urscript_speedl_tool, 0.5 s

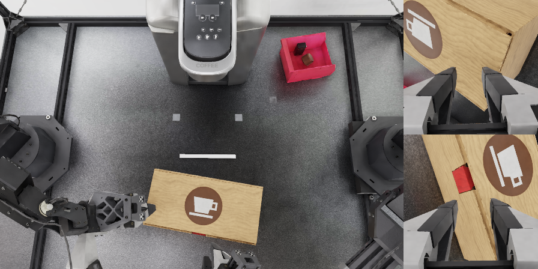R 3 667 -62, -35 69 63, 44 -47 76, 29. L -130 665 25, 62 78 5, -78 63 -5, 23. Camera 815, -2 96 27, 100 2 0

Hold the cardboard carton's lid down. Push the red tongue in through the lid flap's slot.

speedl(in_tool([-0.001, -0.001, -0.002, 0.01, 0.01, -0.01]), a=5) # right
rq_move(149) # right
speedl(in_tool([-0.003, -0.004, -0.029, 0.01, -0.01, 0.01]), a=5) # left
rq_move(149) # left
